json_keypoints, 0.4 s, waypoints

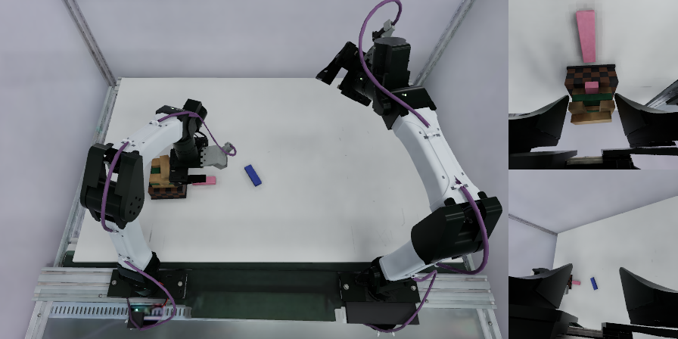R 444 -175 327, 84 29 -46, 0 -85 -53, 92. L 316 249 80, 0 2 -100, -100 -6 0, 91. Camera -157 15 945, 49 1 -87, 2 -100 -1
{"right": {"points": [343.2, -209.0, 381.8, 444.3, -127.6, 356.6, 444.1, -222.1, 297.2]}, "left": {"points": [316.5, 247.3, 199.8, 261.2, 246.1, 79.8, 371.5, 252.3, 79.8]}}

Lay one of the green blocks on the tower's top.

{"right": {"points": [343.1, -209.0, 381.8, 444.3, -127.5, 356.7, 444.1, -222.0, 297.3]}, "left": {"points": [316.6, 246.9, 199.7, 268.8, 246.1, 79.6, 364.4, 251.3, 79.7]}}
